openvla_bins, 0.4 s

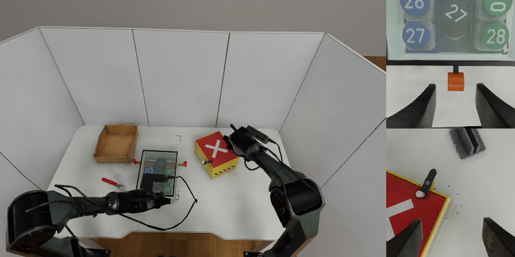R 205 101 878, 23 31 92, 77 52 -36, 59. L -165 286 820, -1 32 95, 100 5 -1, 39. Camera 923, 2 -65 -76

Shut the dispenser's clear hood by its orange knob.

128 128 128 128 128 128 152 128 127 127 128 128 128 102
